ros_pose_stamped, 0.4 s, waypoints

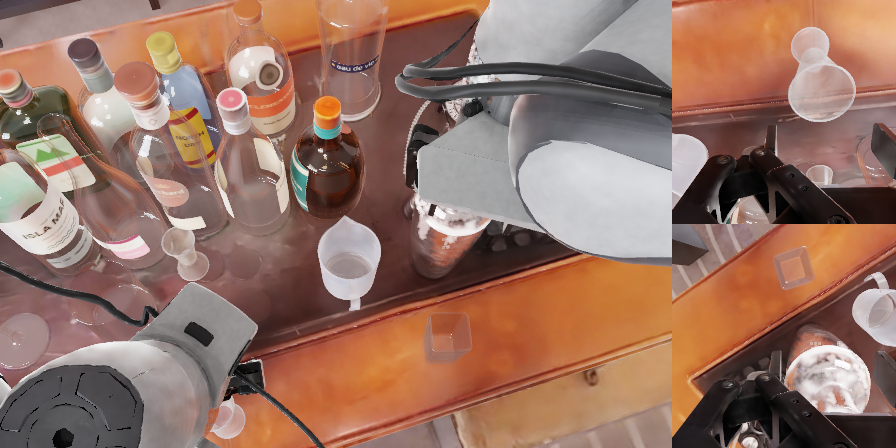R 355 -197 244, -6 4 -100, 54 84 0, 68. L 303 96 125, 25 -5 -97, 12 99 -2, 70. Camera 153 -3 761, 40 -12 -91, -29 -96 0
right_pose: {position: {x: 0.3551, y: -0.1972, z: 0.2440}, orientation: {x: -0.284, y: -0.958, z: -0.011, w: 0.036}}
right_gripper: {position: 0.0678}
left_pose: {position: {x: 0.3029, y: 0.0959, z: 0.1245}, orientation: {x: 0.057, y: 0.990, z: -0.017, w: 0.125}}
left_gripper: {position: 0.0700}

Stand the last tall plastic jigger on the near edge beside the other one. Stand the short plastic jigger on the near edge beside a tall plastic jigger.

right_pose: {position: {x: 0.3934, y: -0.2089, z: 0.2840}, orientation: {x: -0.388, y: -0.916, z: -0.038, w: 0.090}}
right_gripper: {position: 0.0681}
left_pose: {position: {x: 0.3536, y: 0.0908, z: 0.1445}, orientation: {x: 0.001, y: 0.992, z: 0.002, w: 0.127}}
left_gripper: {position: 0.0701}
